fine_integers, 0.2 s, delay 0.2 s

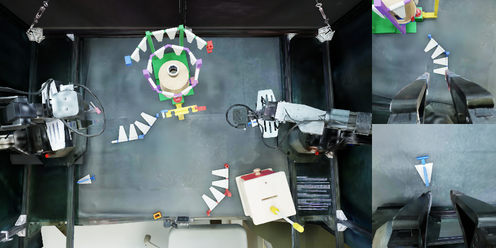R 79 -286 89, 9 -9 -99, 99 8 9, 26. L 54 235 299, 9 -52 -85, -98 -19 2, 21. Camera -20 6 857, 9 -2 -100, -1 -100 2
7938,-28609,8918,20408,22103,-90,2560,5352,23508,29895,21033,-17184,5840,2139

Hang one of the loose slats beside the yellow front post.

7140,-29643,7990,20185,22522,-637,2583,5351,23508,29897,21030,-17189,5834,2178
